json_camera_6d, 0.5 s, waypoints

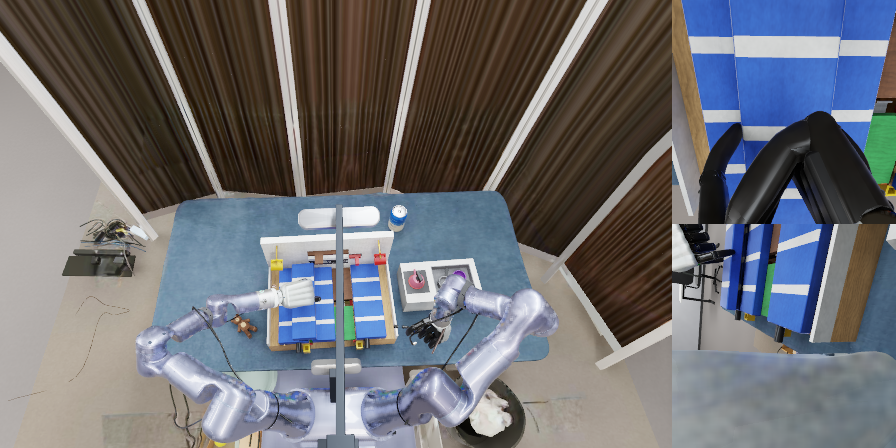R 230 341 1215, -82 24 52, 57 22 79, 29, tips -18 94 122, -33 118 145, -31 77 88, -46 80 76, -61 81 63. L -111 249 1304, 5 50 87, 100 -8 -1, 76, tips 25 79 130, 42 143 141, 32 81 73, 48 82 65, 64 82 55. Camera 1389, 0 -51 -86
{"right": {"position": [0.230, 0.341, 1.215], "rotation": [-0.074, -0.944, 0.322, 0.572, 0.225, 0.789], "gripper": 0.029, "thumb": [-0.018, 0.094, 0.122], "index": [-0.033, 0.118, 0.145], "middle": [-0.031, 0.077, 0.088], "ring": [-0.046, 0.080, 0.076], "little": [-0.061, 0.081, 0.063]}, "left": {"position": [-0.111, 0.249, 1.304], "rotation": [-0.069, -0.864, 0.499, 0.996, -0.084, -0.008], "gripper": 0.076, "thumb": [0.025, 0.079, 0.130], "index": [0.042, 0.143, 0.141], "middle": [0.032, 0.081, 0.073], "ring": [0.048, 0.082, 0.065], "little": [0.064, 0.082, 0.055]}}

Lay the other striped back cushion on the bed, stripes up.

{"right": {"position": [0.230, 0.342, 1.215], "rotation": [-0.073, -0.944, 0.323, 0.572, 0.226, 0.789], "gripper": 0.035, "thumb": [-0.018, 0.094, 0.122], "index": [-0.033, 0.118, 0.144], "middle": [-0.031, 0.077, 0.088], "ring": [-0.046, 0.080, 0.076], "little": [-0.061, 0.081, 0.063]}, "left": {"position": [-0.025, 0.243, 1.301], "rotation": [-0.066, -0.862, 0.503, 0.985, -0.136, -0.102], "gripper": 0.029, "thumb": [0.025, 0.079, 0.130], "index": [0.042, 0.143, 0.142], "middle": [0.032, 0.081, 0.073], "ring": [0.048, 0.082, 0.065], "little": [0.064, 0.082, 0.055]}}
